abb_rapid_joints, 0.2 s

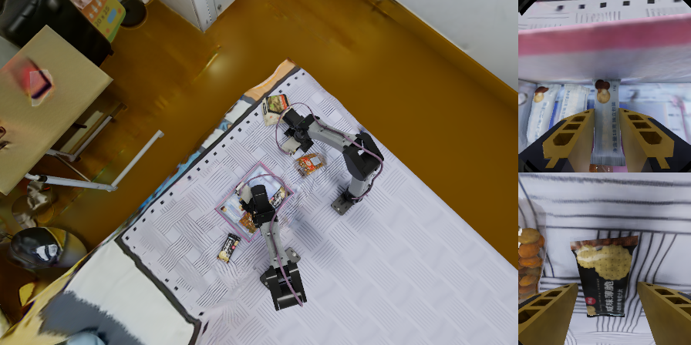R joints -1 114 73 -49 0 -95, 355 -238 15, 1 0 -100, 100 6 1, 77. L joints -29 93 43 -9 -21 -26, 339 114 43, 59 9 -80, 8 -100 -6, 30. Camera 281 84 1085, 9 -8 -99, -70 -71 0
T_ROB_R: MoveAbsJ [-1.4,114.1,73.3,-48.7,-0.3,-94.5], vmax, fine, tool0;
T_ROB_R: g_MoveTo 77.4;
T_ROB_L: MoveAbsJ [-28.6,93.3,42.9,-9.0,-21.5,-26.0], vmax, fine, tool0;
T_ROB_L: g_MoveTo 30.2;

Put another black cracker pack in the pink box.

T_ROB_R: MoveAbsJ [-1.7,114.3,72.3,-48.4,-0.3,-95.1], vmax, fine, tool0;
T_ROB_R: g_MoveTo 78.4;
T_ROB_L: MoveAbsJ [-28.6,95.7,40.9,-6.6,-21.5,-25.9], vmax, fine, tool0;
T_ROB_L: g_MoveTo 26.7;
